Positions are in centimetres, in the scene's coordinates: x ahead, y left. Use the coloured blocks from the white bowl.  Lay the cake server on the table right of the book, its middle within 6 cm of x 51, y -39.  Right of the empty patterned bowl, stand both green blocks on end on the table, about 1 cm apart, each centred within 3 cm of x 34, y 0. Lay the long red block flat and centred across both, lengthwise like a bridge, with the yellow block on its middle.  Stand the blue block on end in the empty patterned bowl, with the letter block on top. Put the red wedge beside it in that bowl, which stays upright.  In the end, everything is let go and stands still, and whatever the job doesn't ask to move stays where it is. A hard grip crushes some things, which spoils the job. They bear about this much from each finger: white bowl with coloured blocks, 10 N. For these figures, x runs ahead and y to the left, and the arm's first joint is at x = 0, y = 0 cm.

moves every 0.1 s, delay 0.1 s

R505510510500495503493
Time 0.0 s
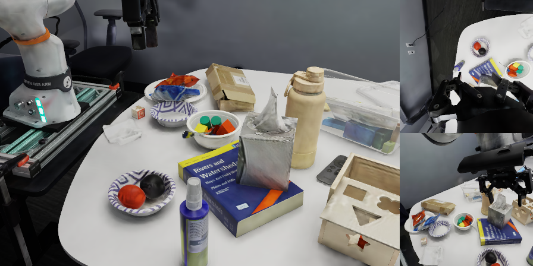C531 R475558414505596473511526596087e376469499

R510521519501489506493
R511525522501488507494
R512530526501485508492
R512531526501483509492
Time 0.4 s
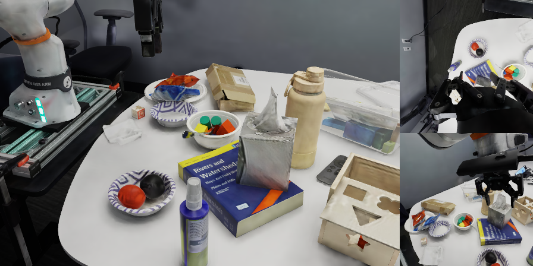C531 R477563419503597475502525597080e378468498

R511527522500484508492
R512528523500483508491
R513530524500482509492
R512526521500484507493
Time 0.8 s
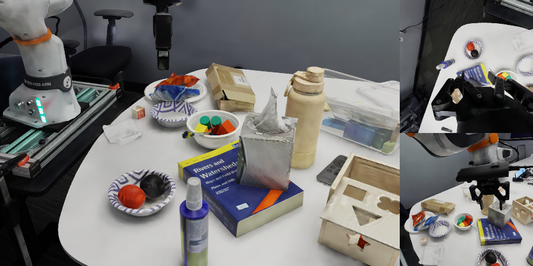C531 R481571427497597477485522596067e383468496

R513528522500483508493
R513530523500482508493
R512526520500483507494
R513529522500483507492
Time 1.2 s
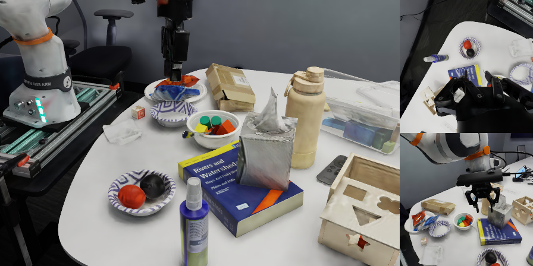C531 R484580435493597477468519593056e389467494

R514530523500482508492
R513527521500484507493
R514529523500483508492
R516530523500482508492
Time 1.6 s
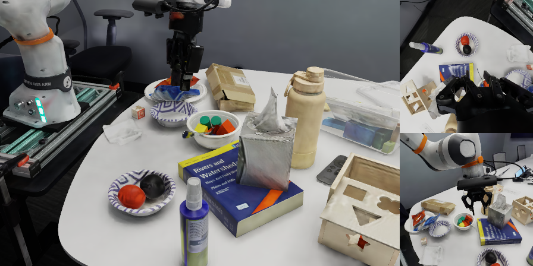C531 R487588443488597477452515586047e396467493

R516527520500483507494
R518528521501484508500
R519529522501484508500
R520529521501484507500
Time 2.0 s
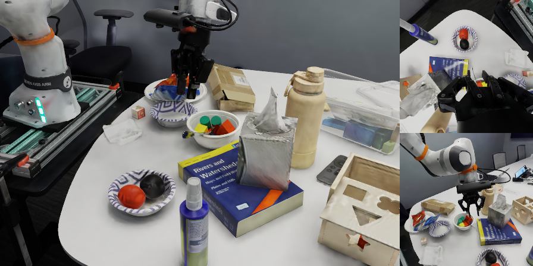C531 R490597451484596476438509578040e404468492

R517520514500488505500
R515518511500490504500
R514515509500491503500
R514513509500491503500
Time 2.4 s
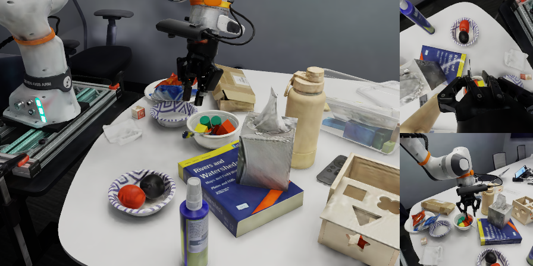C531 R494604457480595475429504570040e412470492

R513512509500492503500
R512511507500493502500
R511509505499494502500
R509507504499495501500
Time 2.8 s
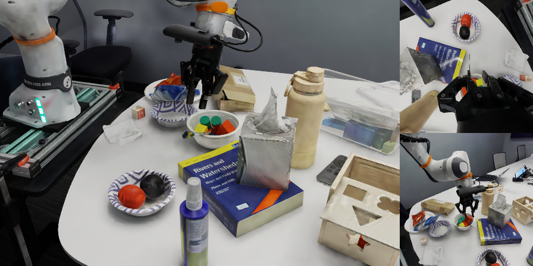C531 R496608461479594474425501566040e417472492

R509506504500495501500
R509506504500495501500
R509506504500495501500
R508504502500496500500
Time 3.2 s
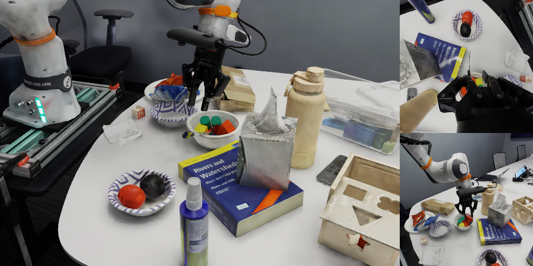C531 R497610463478594473422500563040e419473492

R507503501
R506501499
R505499498
R505499498
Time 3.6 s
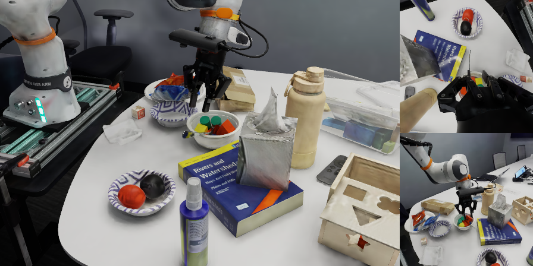C531 R497612463478594473422499562040e421473492

R505499498
R504499499
R503500499
hold
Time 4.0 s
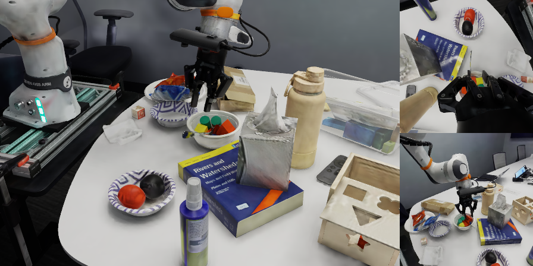C531 R498611463479594473421500561040e421473492

hold
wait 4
R499512492
R500522485
R499523485
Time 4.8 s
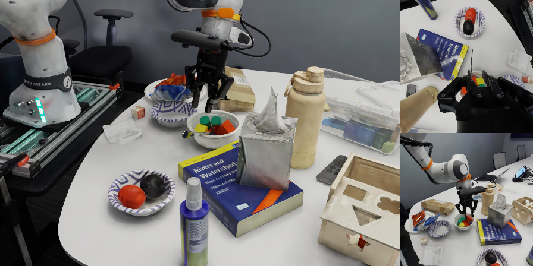C531 R499612462480594472420500560040e422474492

R497526486
R496524489
R496522491
R497515494
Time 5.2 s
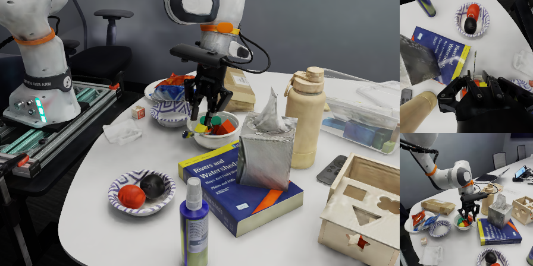C531 R498620459479594473420500560040e427476490

R497512495
R497510495
R497509495
R497508495
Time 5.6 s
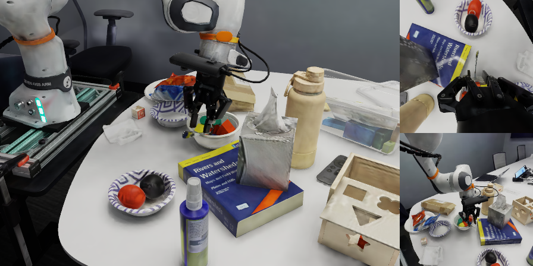C531 R498624458479594473419499559040e430477489

R496508495
R496508495
R496509495
R496507496
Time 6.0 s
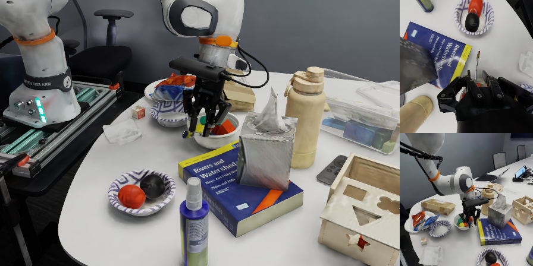C531 R497626457479594473419499559040e431478488

R497505497
R497502498
R498500498
R498500498
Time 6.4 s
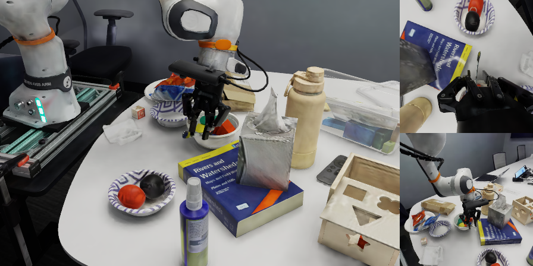C531 R497628456479594473419499559040e432479488

R498500498
R498500498
R498500499
R498500501
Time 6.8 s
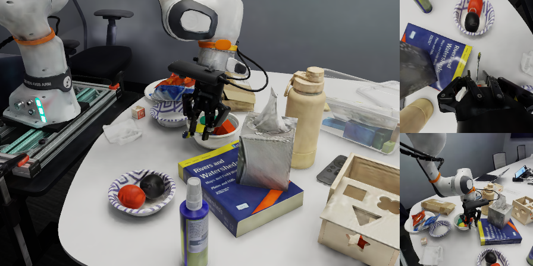C531 R497628456479594473420500560040e432479488

R498500501
R498500502
R498500502
R498500502
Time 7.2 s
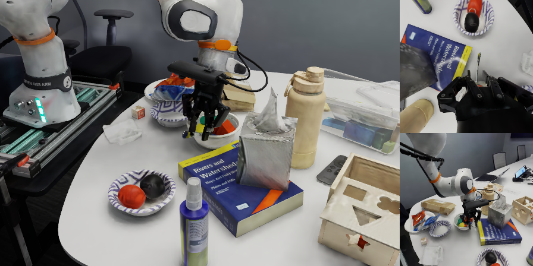C531 R497628456479594473421500561040e432479488

hold
hold
hold
hold
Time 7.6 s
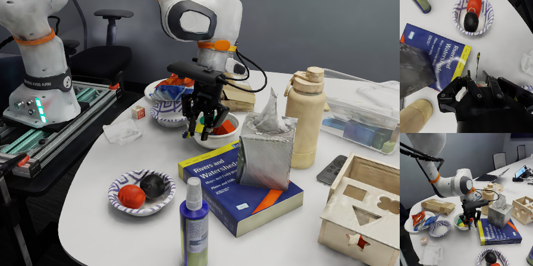C531 R496628456479594473421500561040e432479488

hold
R500498500500500500460
R500498500500500500460
R500498500500500500463
R500498500500500500473
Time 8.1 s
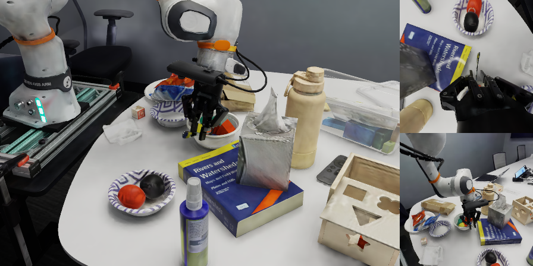C531 R496628456479594473421500561022e432479488

R500498500500500500483
R500498500500500500493
hold
hold
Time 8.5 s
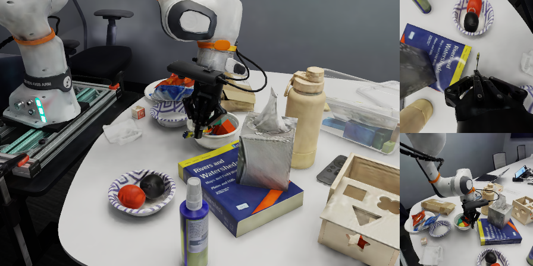C531 R497628456479594473421500561002e432479488

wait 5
R498491498
R497483497
R495469495
R493459494
R491453493
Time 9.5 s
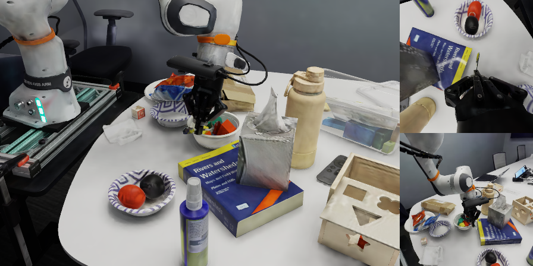C531 R497623455480594472421502561002e428477489

R488452493
R482460492503505500498
R478469491504511499498
R472481488505517498498
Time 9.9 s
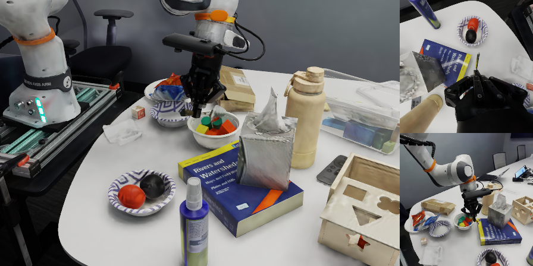C531 R495610452480594471422503563002e418472490

R470489487506521497498
R468495485506524496498
R468498485506526495498
R469499485506527495498
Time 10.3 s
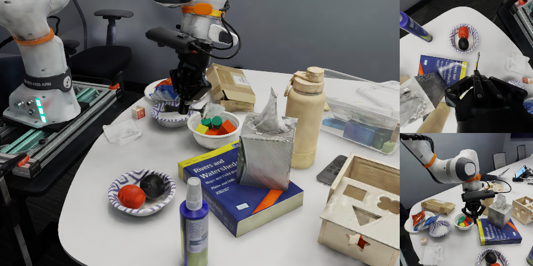C531 R487606447479596480437502577002e411470490

R471499485506527494498
R473499484506527493498
R475500482505527492498
R476500480505528492498
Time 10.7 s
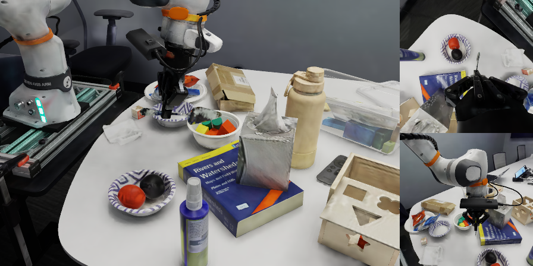C531 R477606442479597491460500592002e405469489

R477501479504528492498
R478501478504528492498
R479501477504527492498
R479501476504527492498
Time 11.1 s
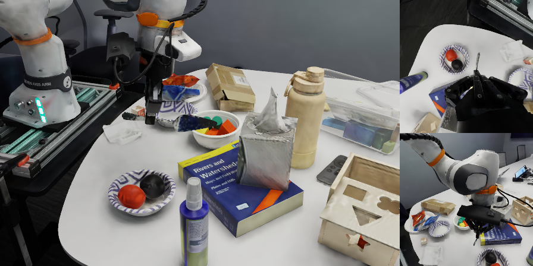C531 R469606435483599500486497599002e401468488

R479501475504527492498
R479502473504528492498
R480502472504528492498
R481503471504528492498
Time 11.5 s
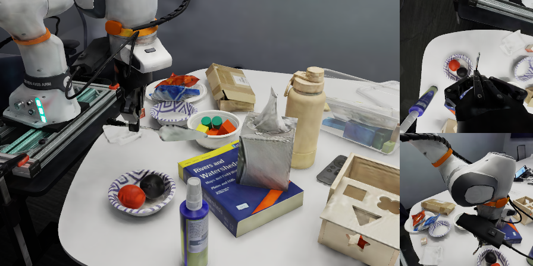C531 R461606428491599509513493599002e398468487

R481503470503527493498
R483505468503527493498
R484507466503527494498
R486511463503528494498
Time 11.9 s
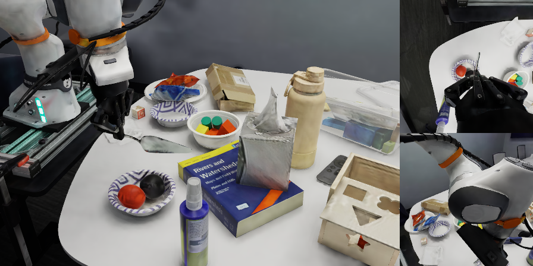C531 R454607421501599515538486591002e396468485

R487514460503528495498
R490518455502522496498
R493521451501517498498
R498526447500509500498
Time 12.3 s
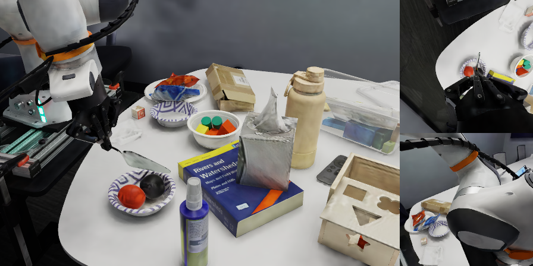C531 R449609413512598517560479577002e398469482

R501531444499504501498
R502527452
R505531452
R508532453
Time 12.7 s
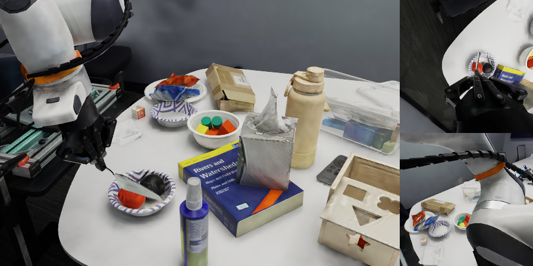C531 R449614402514598517564478573002e408472475

R509531454
R508526463
R508525467
R508522471
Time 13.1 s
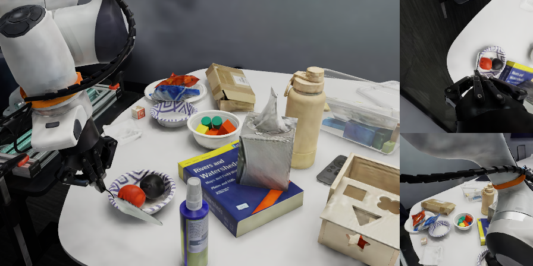C531 R450621393513598516565480573002e416477468

R508520473
R507518475
R507517478
R507516480
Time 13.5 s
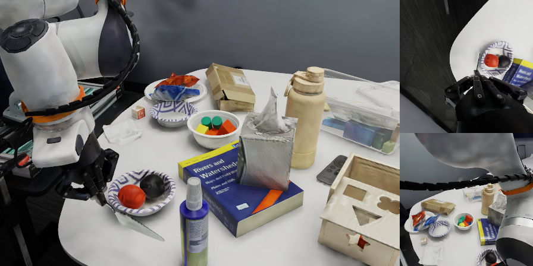C531 R451624388512598515565481574002e421480464

R507515482
R507514483
R506514484
R506513486
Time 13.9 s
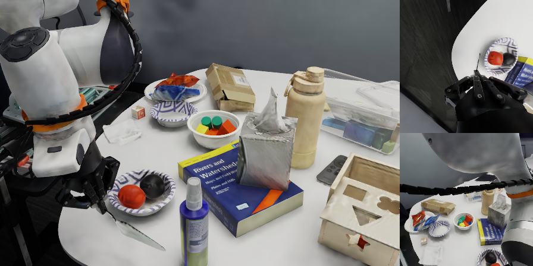C531 R452626385512598514565482574002e423483461

R505511489502499498498
R505510491502499498498
R505509492502499498498
R505508493502498498498
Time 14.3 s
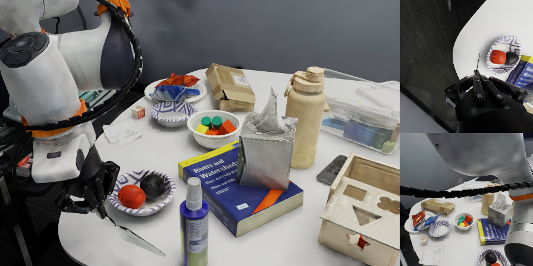C531 R452627384512598514565482573002e424484460

R505507493502498498498
R504507494
R502506495
R501504498
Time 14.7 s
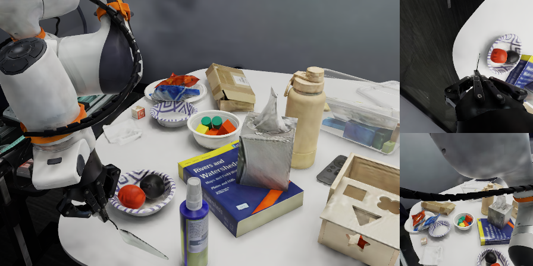C531 R453629382513598516564479574002e424485458

hold
hold
R501497501
R500497501
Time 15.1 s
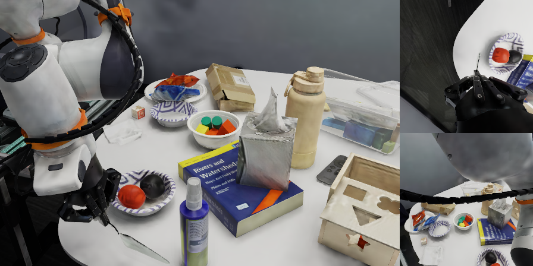C531 R453630382513598516564479574002e425487457

R500497501
R499498502
R499498502
R499498502
R499498502
R499498502
R508504499506498496498
R517511497512496491498
R523518491515495488498
R523524485515495488498
R519527484513495490498
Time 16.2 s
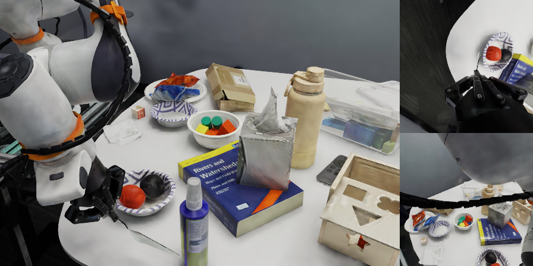C531 R458629383521594528559465573002e425489453

R517529486510496493498
R515527489507496495498
R514524491506497497498
R512521493504498498498
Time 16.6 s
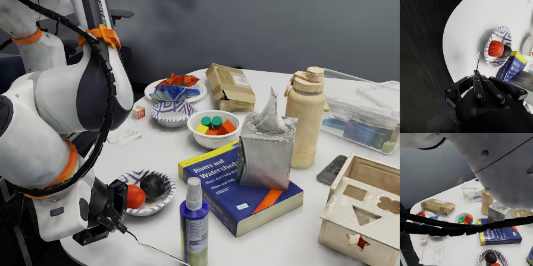C531 R462634381528588538553453571002e425497445

R510519494503499499498
R507518495
R506518496
R505518497
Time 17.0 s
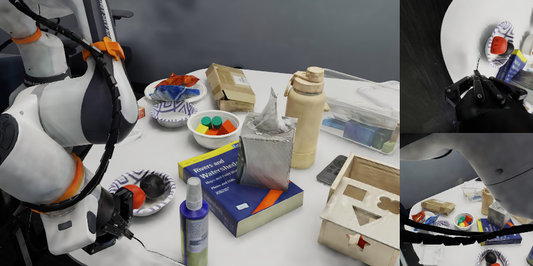C531 R464637380529587540551451570002e427500442

R504516498
R503514498
R502512497
R501511497
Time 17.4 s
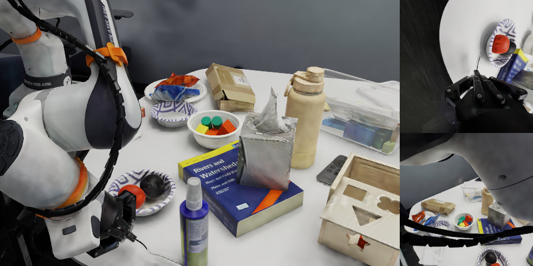C531 R465639380529587541551450570002e427502441

R501511497
R500510498
R500508498
R500504498
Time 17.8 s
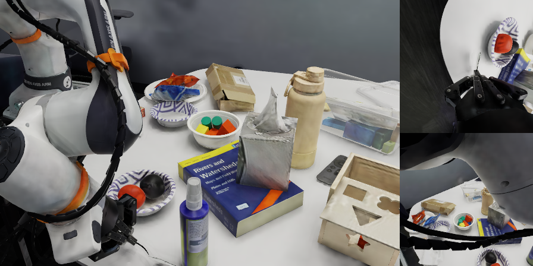C531 R466641380528587541551450570002e428503440

hold
hold
hold
R499501502
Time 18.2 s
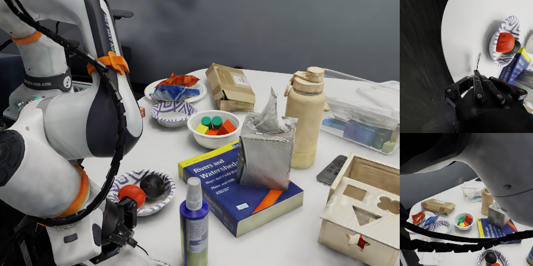C531 R466641379529587541551450570002e428504440

R499501502
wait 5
R499501501500500500518
R499500501500500500518
R499500501500500500517
R500498500500500500507
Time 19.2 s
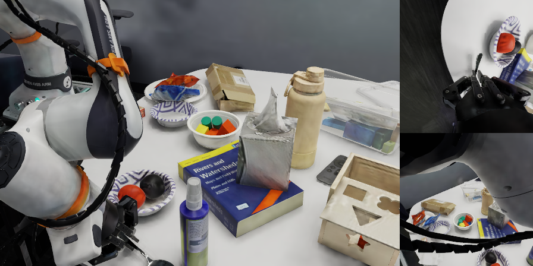C531 R466642379528586542551450570017e428504439

R501496499
R501496499
R501496499
R501496499
R501496499
R501496499
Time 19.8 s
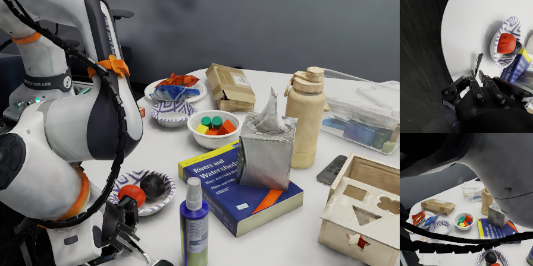C531 R465642380528586542551450570021e428505439

R501497499
hold
hold
hold
